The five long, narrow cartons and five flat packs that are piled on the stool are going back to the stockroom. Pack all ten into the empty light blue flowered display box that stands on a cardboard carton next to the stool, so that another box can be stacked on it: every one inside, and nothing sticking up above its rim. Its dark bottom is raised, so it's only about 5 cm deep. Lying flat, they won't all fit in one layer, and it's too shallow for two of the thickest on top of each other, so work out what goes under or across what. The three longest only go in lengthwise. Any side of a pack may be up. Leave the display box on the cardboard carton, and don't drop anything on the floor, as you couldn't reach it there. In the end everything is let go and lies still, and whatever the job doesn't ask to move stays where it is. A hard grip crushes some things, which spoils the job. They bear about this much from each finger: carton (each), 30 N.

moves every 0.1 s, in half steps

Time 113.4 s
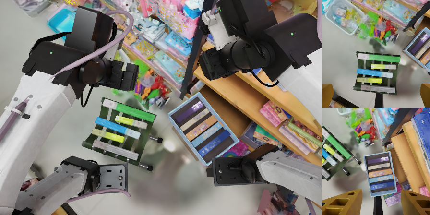C574 R530631319485592537589497545040 L464638318504591541597505478093

R463544491495492494500 L437420503510488498500
R476538491495494494500 L455432503513492499500
R476536491497494493500 L457432502513492499500
R472538493497494495500 L450432497508490498500
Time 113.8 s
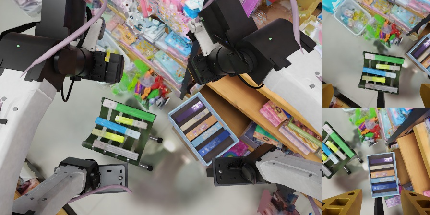C574 R524635318483592535587497550040 L456629319502590543599505485093

R464544490495490494500 L438420500510488498500
R478538490495494494500 L456438501511492499500
R476536491497494493500 L458442500509492500500
R472538491497492493500 L452440496506492499500
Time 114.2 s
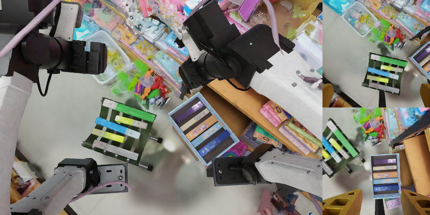C574 R518639317482593533584496555040 L448620319500589546600504492093

R464544490497490493500 L438426500508488498500
R476538491495494494500 L456444501508492498500
R475538489495494494500 L458446500506494499500
R469542490497492493500 L454442495504492498500
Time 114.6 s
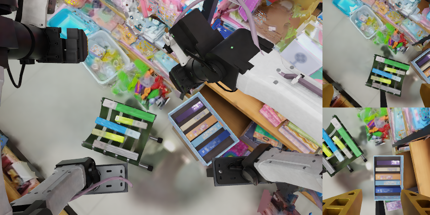C574 R512643316481593531580496559039 L440610320498588548600503499093

R463546486497488493500 L446434497506490499500
R457554485496486491500 L450436497509490500500
R449558484496484491500 L456442496508492498500
R443564482493482490500 L471462496506496499500
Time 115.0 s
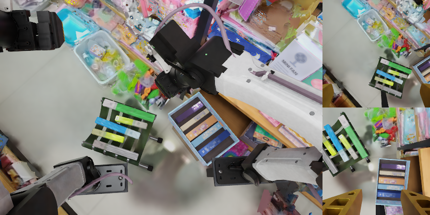C574 R503650315480594528574496567039 L432601320495586550600502507093

R445566481493482490500 L487478495
R443562482494482492500 L496490491
R441558483497480493500 L496492491
R438558485497480495500 L496492491
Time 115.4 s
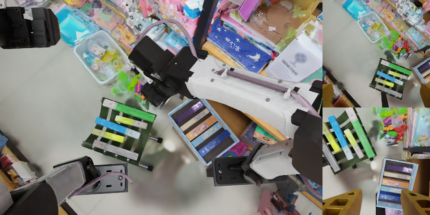C574 R494660312481595523568496574039 L431600321495586551600502506093

R436554486498478496500 L496492491
R434554487496478497500 L497492493
R431550490496476497500 L499494494
R428550492497476499500 L500494496
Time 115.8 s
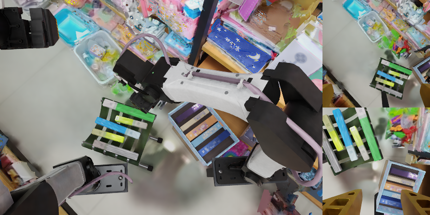C574 R485671310482596519560495580039 L431600320495586551600502506093

R430552491498474501500 L500494496
R433558489498474501500 L500494496
R437560488496474500500 L501496497
R441564488495474498500
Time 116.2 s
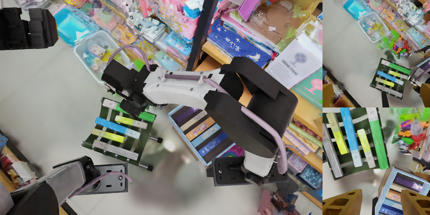C574 R476681309481597516551496586039 L431599320495586551600502506093

R443566487496472500500
R450566488496474500500
R457566487496474500500
R464560490496476500500
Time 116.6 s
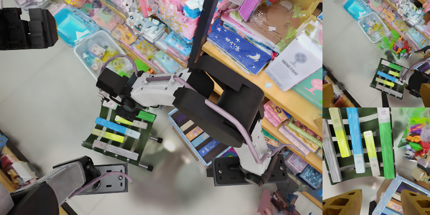C574 R471693308481598512541497591039 L431599320495586552600502506093

R468556493497478499500
R474548492498480501500
R476544491498480501500
R481538491496482502500
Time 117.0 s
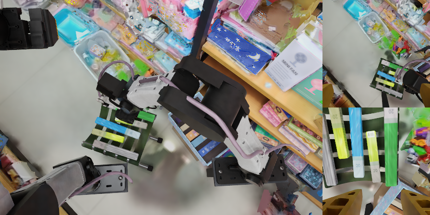C574 R469701308481598509534498594039 L431599320495586552600502506093

R481536493496484502500
R484524494496488502500
R485512496499490503500
R484506499499492503500
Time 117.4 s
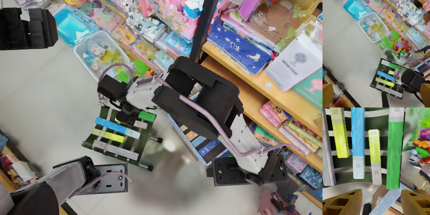C574 R469704307481598508530498595039 L431599320495586552600502506093

R486504498499494503500
R486504498
R488506497
R489506496
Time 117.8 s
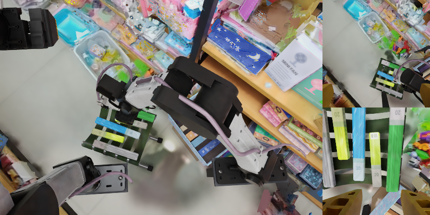C574 R467704307481598507529499596039 L431599320495586552600502506093

R494510496
R496514495500496500500
R496514497
R498514496
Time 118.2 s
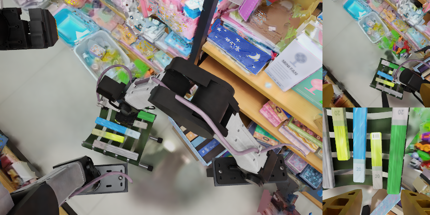C574 R467706307481598507528499596039 L431599320495586552600502506093

R497514499
R497514499
R499514498
R499510498
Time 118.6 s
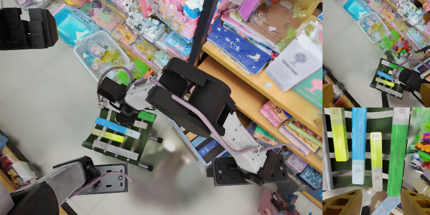C574 R467709307480598507527499596039 L431599320495586552600502506093

R499504498
hold
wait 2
R496516497
R496532497
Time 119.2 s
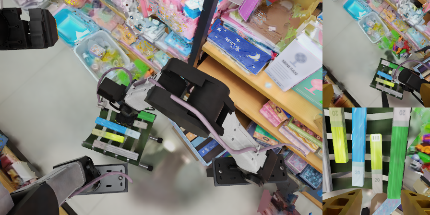C574 R466710307480598507527499596039 L431599320495586552600502506093

R498544496
R501546497499498498500
R500538500
R498532501
